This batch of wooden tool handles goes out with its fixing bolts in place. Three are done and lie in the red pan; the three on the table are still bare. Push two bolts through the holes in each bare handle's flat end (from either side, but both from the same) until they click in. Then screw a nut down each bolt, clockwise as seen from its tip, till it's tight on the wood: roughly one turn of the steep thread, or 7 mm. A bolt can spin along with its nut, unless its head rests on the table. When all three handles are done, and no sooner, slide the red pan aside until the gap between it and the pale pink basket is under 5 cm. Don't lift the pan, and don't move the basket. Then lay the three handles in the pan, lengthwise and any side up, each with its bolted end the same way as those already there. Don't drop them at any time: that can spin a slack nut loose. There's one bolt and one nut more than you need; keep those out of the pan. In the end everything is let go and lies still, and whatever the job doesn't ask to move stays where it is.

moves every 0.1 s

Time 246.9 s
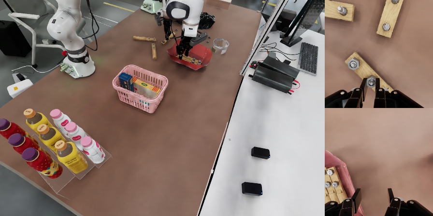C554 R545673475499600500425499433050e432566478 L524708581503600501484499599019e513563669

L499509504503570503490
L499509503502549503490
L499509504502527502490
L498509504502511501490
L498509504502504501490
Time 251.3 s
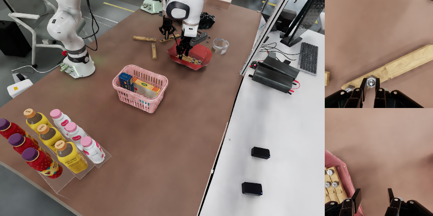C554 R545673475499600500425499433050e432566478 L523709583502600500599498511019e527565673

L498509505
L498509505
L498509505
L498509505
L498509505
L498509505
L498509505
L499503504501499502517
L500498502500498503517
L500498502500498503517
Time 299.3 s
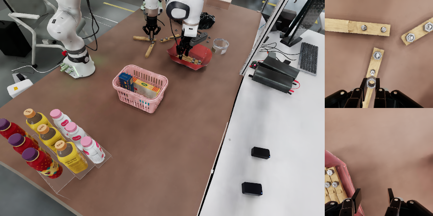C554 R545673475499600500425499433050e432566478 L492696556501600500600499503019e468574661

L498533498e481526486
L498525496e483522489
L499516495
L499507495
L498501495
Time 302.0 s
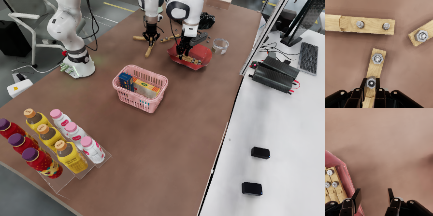C554 R545673475499600500425499433050e432566478 L491707555500600500600500501019e457586657

L499509508502522498490
L499509508503544499490e504499498
L500509508503560500490
L500509508503568500490
L500509508503571500490
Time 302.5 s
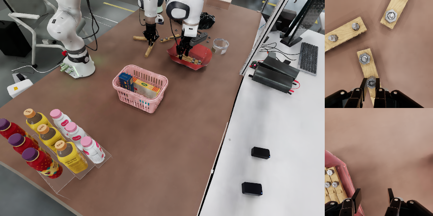C554 R545673475499600500425499433050e432566478 L491707555502600500582498443019e457586657

L500509509503572501490
L501509509503572501490
L501509509503572502490
L501509509502573501490e535482496
L501509509502573501490e535482496
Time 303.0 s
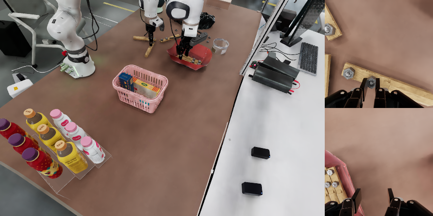C554 R545673475499600500425499433050e432566478 L491707556502600501501501400019e465582656

L501509509502573501490
L501509509502573502490
L501509509501574501490
L501509509501574501490
L501508509501574501490
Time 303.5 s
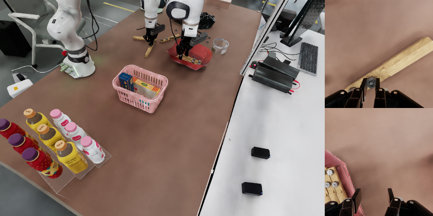C554 R545673475499600500425499433050e432566478 L491707556501600502418502442019e474579655

L501508509500573501490
L501508509500574501490
L500508509500574501490e532489500
L498508509500574501490e533490501
L496508509501574502490
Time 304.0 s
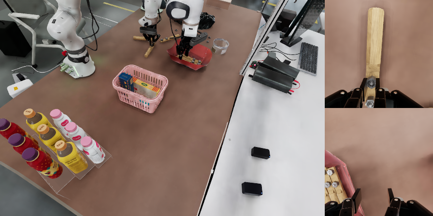C554 R545673475499600500425499433050e432566478 L493708555502600502406501534019e482576654

L495508510501574502490
L494509510501574502490
L493509511500574502490
L494508511500574502490
L493508511500574502490
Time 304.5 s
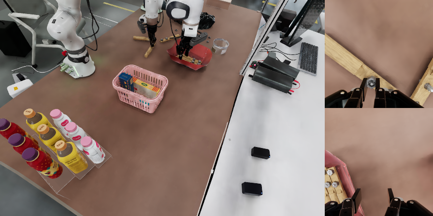C554 R545673475499600500425499433050e432566478 L493708555501600502473498596019e491575653

L493508511500575501490
L493508511500575501490
L493508511500575501490e531497503
L493508511500574502490e532498503
L493508511501574502490
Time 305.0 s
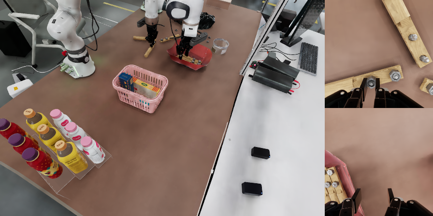C554 R545673475499600500425499433050e432566478 L493708555502600502564497577019e499575653

L493508510501574502490
L493508509501575502490
L492508508501564501490
L492507508501553501490e536507501
L493507508501544501490e560517501
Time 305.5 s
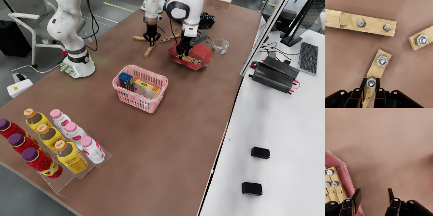C554 R545673475499600500425499433050e432566478 L493708556503600502600496504019e508576654

L493507508501540502490
L493507506501527504490
L493507501500516506490e551526501
L493507499500509504490e528518499
L493507499499506501490
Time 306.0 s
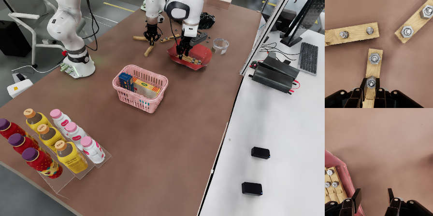C554 R545673475499600500425499433050e432566478 L493708558501600502598499478019e526581655

L492507499499504500490
L492507499499503500490
L493507499499503501490
L492507499499503501490
L492507499499503501490
L493507499499503501490
L493507499499503501490
L492507499499503501490
L492507499499503501490
L496503500498500502525
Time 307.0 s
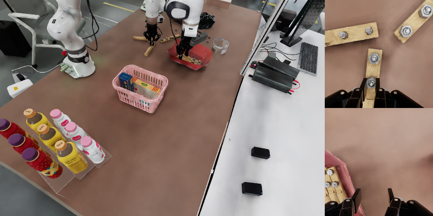C554 R545673475499600500425499433050e432566478 L493708558502600502597499477019e526582655

L500498501497498502525
L500498501497498502525
L499496500497498502516e518505506
L496479497496494502500e517498511
L493463495496491501500
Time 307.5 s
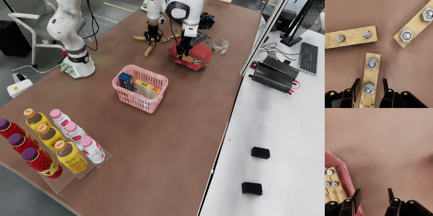C554 R545673475499600500425499433050e432566478 L494710559499600504598501480043e529583655

L494462495496470499500
L496467496497450498500
L497474498497436497500e488480510
L497478499498430497500e483479509
L498481500498428496500
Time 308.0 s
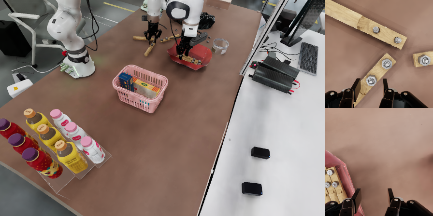C554 R545673475499600500425499433050e432566478 L494705558497600504589501546043e529581657

L498482499498427496500
L498481498497427495500
L498479497496426495500
L498479498496426496500
L498479498496426496500
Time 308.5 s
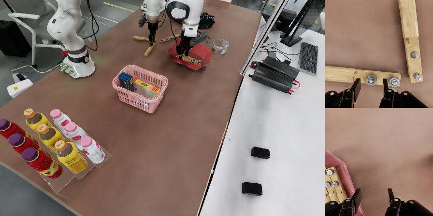C554 R545673475499600500425499433050e432566478 L494705558498600504514496599043e521578656

L498481499496426496500
L498482500497426496500
L497482500497426497500
L496482500496427497500
L497484499496431497500
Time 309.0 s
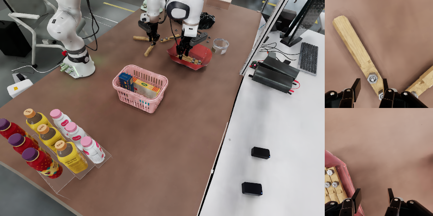C554 R545673475499600500425499433050e432566478 L494705558498600504427496568043e514575656

L497485500496435497500
L496494500496453498500
L496503500496470498500
L495505501496484499500
L494506500496492500500
